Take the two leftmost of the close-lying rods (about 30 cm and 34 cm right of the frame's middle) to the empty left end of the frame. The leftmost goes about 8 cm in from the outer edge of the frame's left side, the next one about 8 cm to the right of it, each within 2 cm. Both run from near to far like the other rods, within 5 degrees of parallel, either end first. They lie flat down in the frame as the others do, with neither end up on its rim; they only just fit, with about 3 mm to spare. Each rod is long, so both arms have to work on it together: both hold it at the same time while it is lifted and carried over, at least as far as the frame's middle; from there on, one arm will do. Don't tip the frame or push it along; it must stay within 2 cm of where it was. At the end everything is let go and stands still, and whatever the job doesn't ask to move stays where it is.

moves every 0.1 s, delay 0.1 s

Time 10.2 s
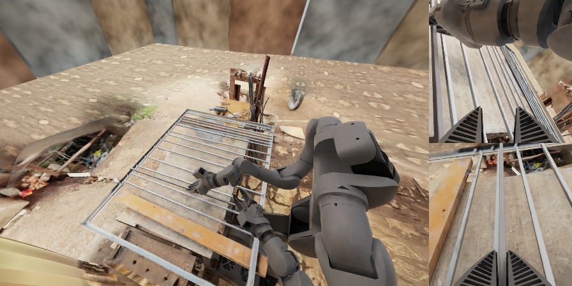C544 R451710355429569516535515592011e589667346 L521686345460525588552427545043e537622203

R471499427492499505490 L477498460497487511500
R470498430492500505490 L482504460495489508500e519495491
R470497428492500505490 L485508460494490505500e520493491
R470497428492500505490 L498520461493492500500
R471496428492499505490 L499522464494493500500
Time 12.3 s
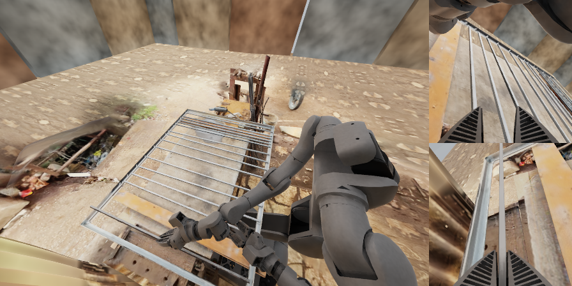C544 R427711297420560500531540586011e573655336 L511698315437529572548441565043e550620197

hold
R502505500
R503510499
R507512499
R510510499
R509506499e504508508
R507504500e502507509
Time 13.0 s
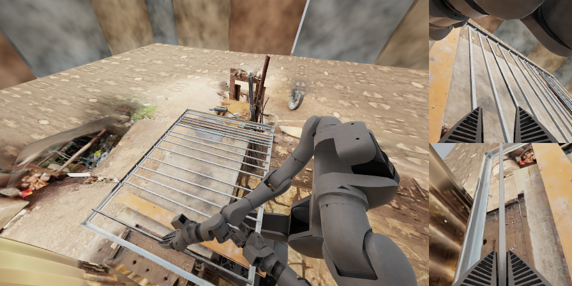C544 R430714295420560500531540586011e574656336 L511698315437529572548441565043e550620197

R504507502
R503509500500500498490
R503512499499500497490
R503514498499500496490
R502513498499499496490
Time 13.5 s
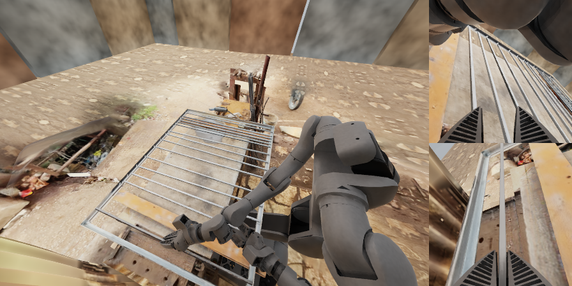C544 R431717297421561501532540586011e573657338 L511698315437529572548441565043e550620197

R500511498498499497490e492499507
R500508498e492500508
R499506502
R500504503
R500503502
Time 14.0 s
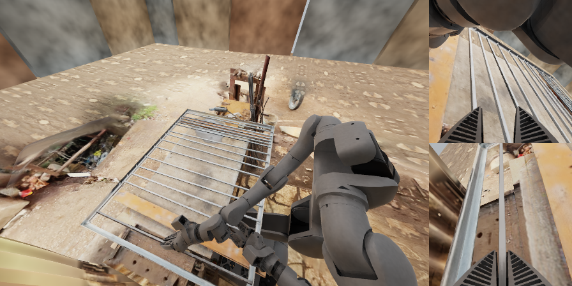C544 R430719296423563499532541585011e571657340 L511698315437529572548441565043e550620197

R501503502
R501502501
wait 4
R500501501500500499514 L500500500500501500493
R500501501500500499514 L500500500500501500493
R500500501500500500513
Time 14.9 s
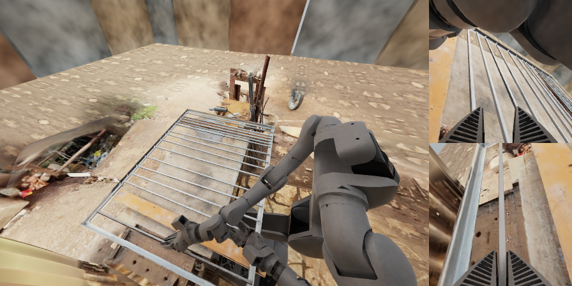C544 R430720296423564499533541585022e571657340 L511697315438529573549441564035e550620198

hold
R501502500
R501502500
hold
R508495500
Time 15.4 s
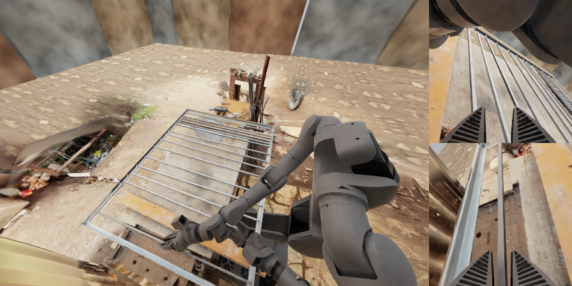C544 R430720296423564499533541585023e572658341 L511698315438529573548441565035e549620198

R516488500
R524482519503500499500 L501505518504501493500
R529480539505500499500 L502510536508502486500e507510501
R531484555506500499500 L505504550509505485500e507512501
R531489564506500498500 L509502553507506485500
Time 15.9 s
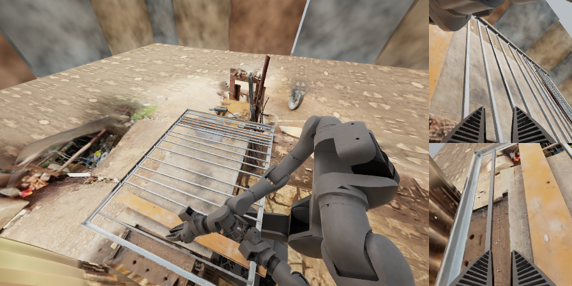C544 R440710310423564503533536587023e580665347 L512701326445532577540429558035e550623198

R532494565505500498500 L513499554505507486500
R533496562504499498500 L514496554504508487500
R531498566505499498500 L515495554503508488500
R530498565505499498500e528508508 L515494554502508490500e506528511
R529499565504500499500e526505505 L515492553502508491500e508533514
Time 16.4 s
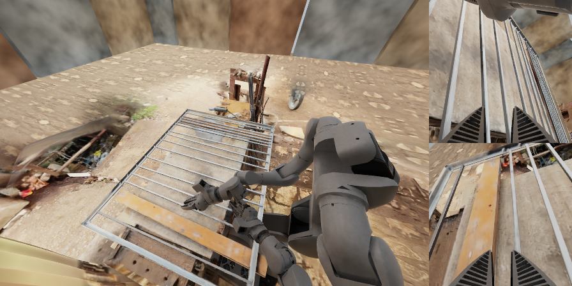C544 R454706345425565509534527590023e595672355 L520702351464540584528418550035e549633203

R530500561504500499500 L517492552502508491500
R529500563504500499500 L518491553501508491500
R527499564504499499500e515504514 L517490553501507492500
R526500565504499499500e513503514 L517489553501507494500
R527502561503499498500 L518491552501507494500
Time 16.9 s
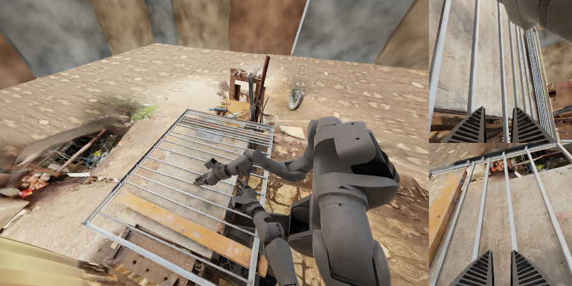C544 R467706379426566513535521591023e604674364 L531701375482544588520414547035e550650215

R526501563504499499500 L518491553501507494500e500540545
R526501565504499499500 L519491553500507495500e501537549
R526502565504499499500 L523492553500507495500
R526502564504499498500 L522492553500506495500
R526502565504500498500e529488554 L522494552500506496500
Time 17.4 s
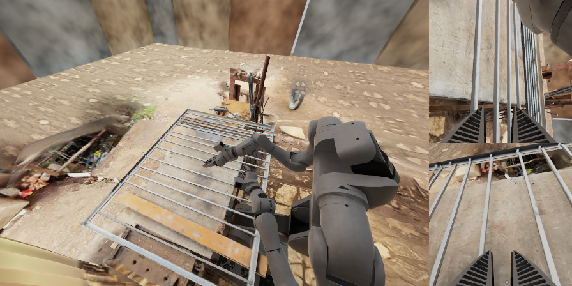C544 R479705412426566517535516592023e613673381 L543701399497547588515413547035e549667238

R526504566504500498500e534483556 L524494552500506496500
R526505571505500499500 L525496552500505497500e504514556
R526505568504500499500 L526496553500504497500e507511556
R527506569504500498500 L528499552499504498500
R527506569504500498500 L527500552499504499500
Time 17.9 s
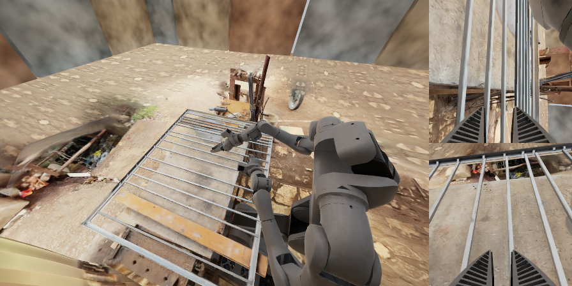C544 R491707446427565520535510593023e625664403 L557702424508549587513413547035e550673264

R527506570504500498500 L527502552500503499500
R527506569504500498500 L527503553500502500500
R526505568504501498500 L528505552e515491552
R525505566504501499500 L529504551499500501500e516488551
R521503555504500499500 L529505543
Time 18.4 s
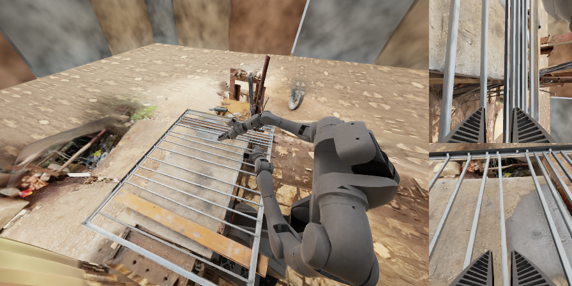C544 R503709479428565524535504594023e632654415 L572707448512551585514414549035e553671287

R518502546504500499500 L522503537500499502500
R513501535 L515504528
R511501529 L513502522
R505499517 L505500513
R500497508 L501497506e496496507
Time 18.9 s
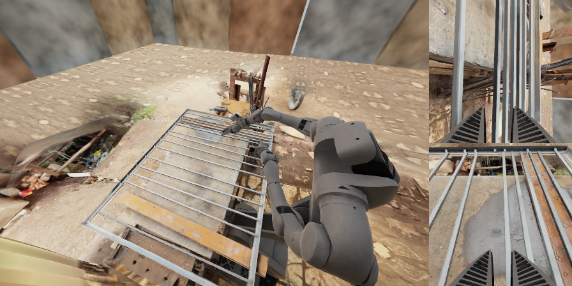C544 R510710495429566526535500594023e633650419 L580710461510551585515414550035e557666301

R498498502 L499497502
L498499501
hold
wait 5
R495509503499500496500
R490518506498500492500
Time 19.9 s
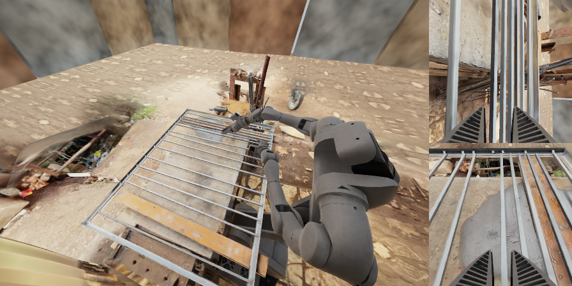C544 R509713495430567525534500594023e631649421 L579709461510551586515414549035e556665302

R486516511499501495500
R484512512 L501500499
R488511508 Le489498502
R490508505 Le487498503
R494504503 L492502500
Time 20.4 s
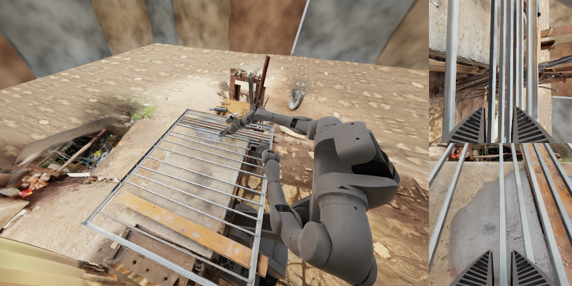C544 R504721498434571525535499594023e622650423 L580709461510551586515414549035e554665303

R496501501
R498500500500500500477 L502501499
R500501499500500500477
R500501499500500500491
R500501499500500500490
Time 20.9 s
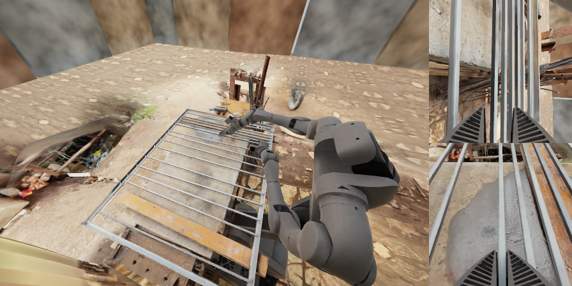C544 R503721499434570526535499594011e621650423 L579709461510551586516414549035e553665303

R500501499500500500490
R498497498499501499490
R496493496
R494489494499501498490 Le491497503
R493486494499502498490 Le490497503
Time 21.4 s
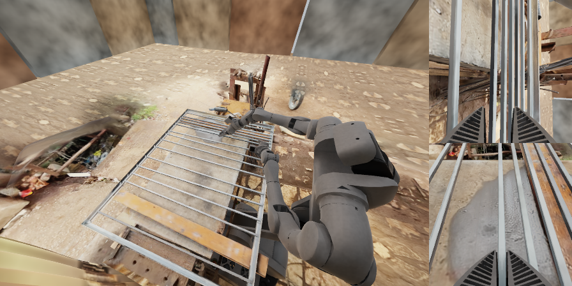C544 R503721497436573526536499593011e620650424 L581709461511551586515414549035e552664304

R495488497 L495505509
R498491499499500499490 L503510517
R498494499 L504510521
R497495500 L502508521
R498497500 L501504514500500501491
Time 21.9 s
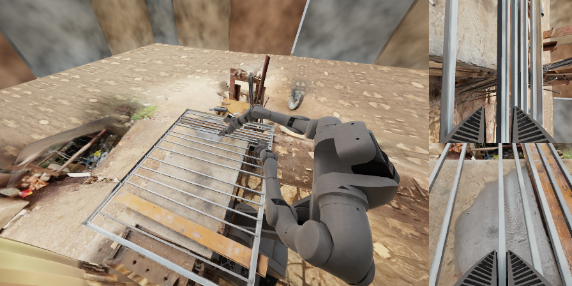C544 R502718496438575525537499593011e618649425 L580714468510551585515414549035e551660310

R498497501 L500500508500500501491
R498497501 L499499504501500501484e493494507
R498497500 L499499502501500501490e492495504
R499498500 L495501500500499501495
L497501500
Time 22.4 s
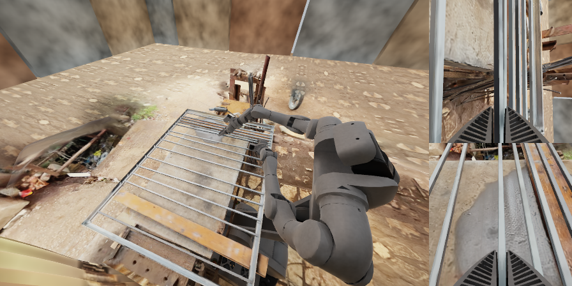C544 R502718496438574525537500593011e618649425 L580714470510551586516414549014e550657314

hold
hold
L499501499500500500486
L499501499500500500486
L500501500500500500488
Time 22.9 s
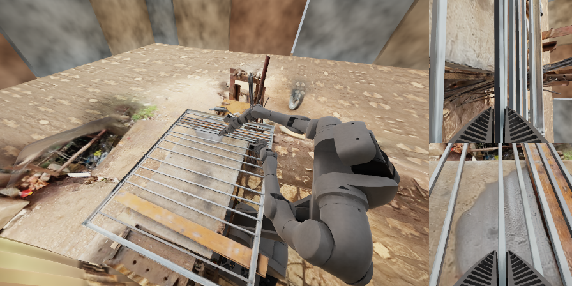C544 R502718496438574525537500593011e618649425 L580714470510551586516414549013e550656314

L500501500500500500488
L500500500500500500488
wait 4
R501491497501500502490 L503492499
R501482495502499504490 L505483498500499501490
R496484478501498503490 L500485484500498502490
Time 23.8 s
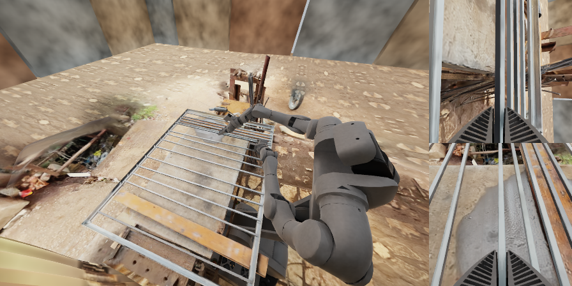C544 R502713496436572526537499593011e620650424 L580710469508551586516414549013e549659310

R491488463501497502490 L495491472501498503490
R483494444 L487498452
R479501433 L482501437
R475503427 L479504429
R474503426 L477505429
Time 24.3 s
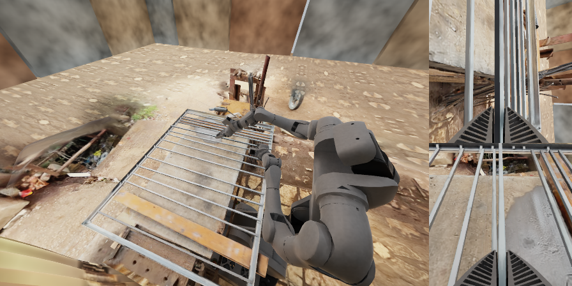C544 R494709472434570527535498594011e620657416 L573707446505550587517414548013e545668289

R473501426 L477505429
R473501426 L476505429e494505424
R473500426 L476504429e498498423
R474501425e478516471 L478505429
R473501425e479513472 L477504429
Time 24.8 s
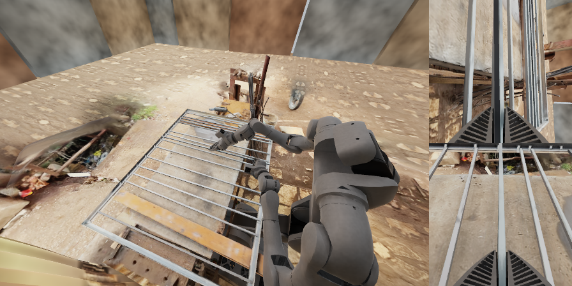C544 R482710437434570527536498593011e610668400 L561707412506550587517414548013e539669254

R473499427 L476503429
R475498433 L477503434
R477499436 L480504439e495460440
R479499443 L482504445499500501532e497459449
R481500446 L485505449499500500532
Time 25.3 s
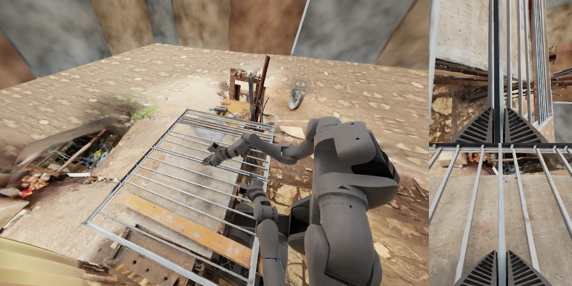C544 R471709407434570526535499594011e600673384 L550707382505549587517414548018e534652224

R485501458 L489501452499500500526
R487499469 L492497453499501500506
R486499467499500501490e489499467 L490485457504500503500
R484500458497499501490 L486476460508499507500e492437477
R481502444495499501490 L482473465510496514500e497448484
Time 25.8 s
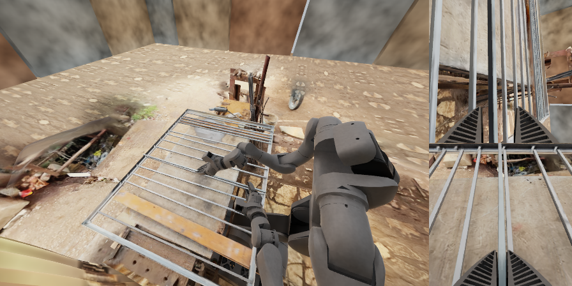C544 R464709389433570525535501594011e593673369 L540698362501542591521412541043e529629209

R478501442496500502490e489493458 L486476470510495518500
R480498451497500502490e491492460 L485480477507494516500
R485499457496499501490 L485486482503494514500
R481500448496499502490 L478485476501491519500
R474500436496499503490 L469482468501487526500
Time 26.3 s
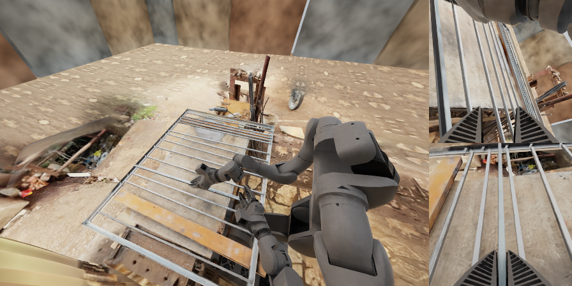C544 R455710366431569521535506593011e589669353 L530687351478529593545418536043e530616204

R471499429495499504490e491483458 L468489459499485525500e527507489
R471498432495500504490e490479456 L468494456497484522500e533509487
R474500424494499503490 L478506449497487514500
R473500426495499503490 L480508447498489510500
R475497440496500504490 L486508453500494504500
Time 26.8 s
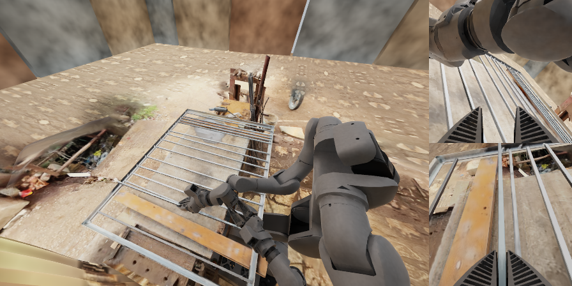C544 R442711333428567516535516592011e584662339 L514684328448519584561439551043e538617201

R478496448497499504490 L492509459501498499500
R485497465498499502490 L498507472501501497500e492486502
R490496476 L502505483501502497500e500487499
R495495487 L512510489500502496500
R497495492 L509506495
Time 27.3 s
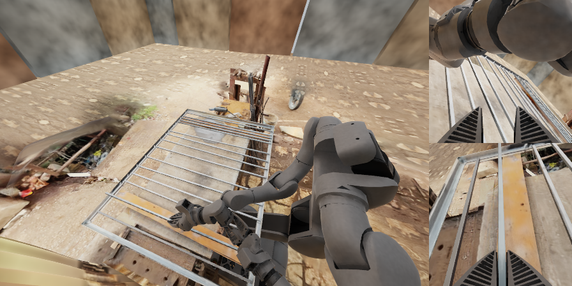C544 R435711318426565514535520592011e579657334 L511687315448518583558436550043e536613202

R499496495 L503501499
R499497494
R499497494
R499497494
R500498496
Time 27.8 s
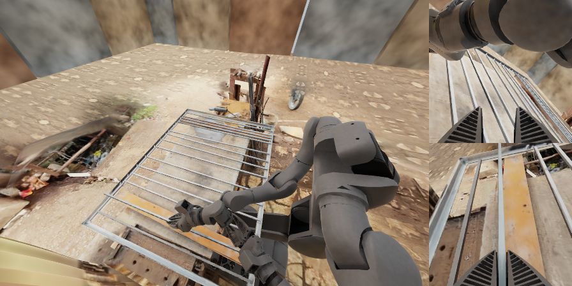C544 R435711318425565514534520592011e579657334 L511687315448518583558436550043e537613201

R500499498
hold
hold
R502504498
R504509498500500501490
R508512499
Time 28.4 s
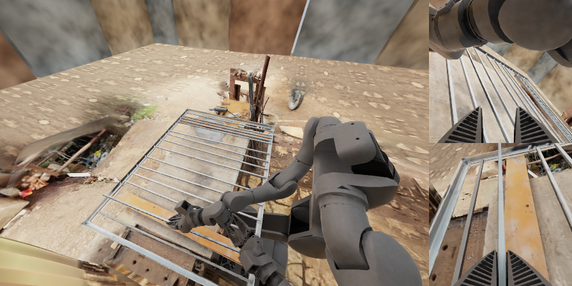C544 R435711316425564513534521592011e579657334 L511687315448518583558436550043e537613201

R510511500
R509507499
R507504500
R505506502
R504509500500500498490e498503505
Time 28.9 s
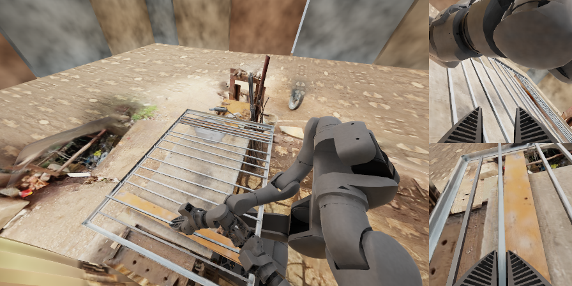C544 R438714316424564514534521592011e582659334 L512687315448518584558436550043e537613201

R503512499499499497490e495501505
R503513498499499496490
R502511499499499496490
R501507499499500497490
R500504499
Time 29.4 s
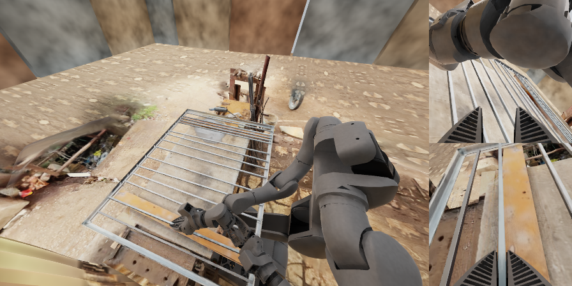C544 R438717316427567513535521591011e580659335 L512687315448518584558436550043e537613201

R499503500
R499502501e495501505
R500502502e496501505
R500501503
R500502503
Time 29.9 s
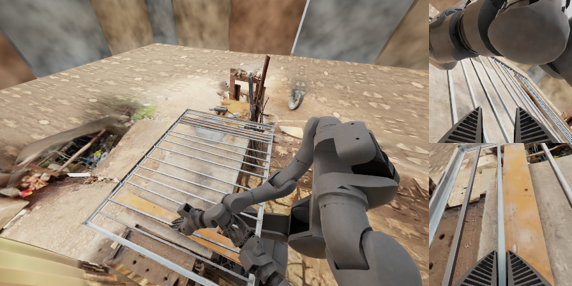C544 R438717316427568512535521591011e579659336 L512687315448518584558436550043e537613201

R500501502
R500501502
R500500502
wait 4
R500500500500500499514
R500500500500500499514
R500500499500499500513
R502503500
R502503499
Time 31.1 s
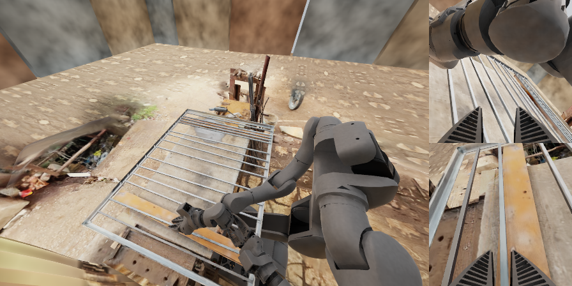C544 R438717317427567513535520591023e579659336 L512687315448518584558436550043e537613201

R502503498
R502502498
R506497498
R510491498
R514480504
